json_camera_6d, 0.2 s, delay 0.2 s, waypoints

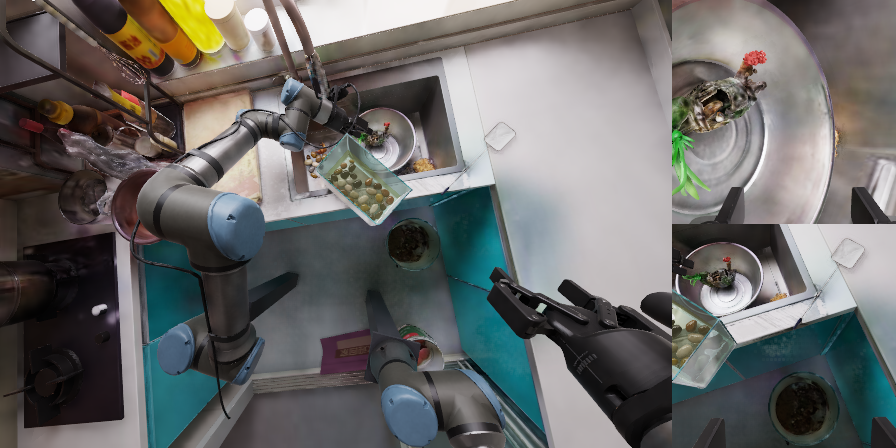R 281 79 294, 17 -39 90, 98 16 -12, 88. L 111 -348 776, 83 14 55, 51 21 -83, 68. Camera 945, -9 -8 -99
{"right": {"position": [0.281, 0.079, 0.294], "rotation": [0.101, -0.906, -0.410, 0.980, 0.162, -0.116], "gripper": 0.088}, "left": {"position": [0.111, -0.348, 0.776], "rotation": [0.234, -0.967, -0.100, 0.514, 0.210, -0.832], "gripper": 0.068}}

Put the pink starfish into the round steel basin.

{"right": {"position": [0.281, 0.079, 0.294], "rotation": [0.101, -0.906, -0.410, 0.980, 0.162, -0.116], "gripper": 0.088}, "left": {"position": [0.083, -0.324, 0.790], "rotation": [-0.047, -0.958, 0.284, 0.649, -0.246, -0.720], "gripper": 0.068}}
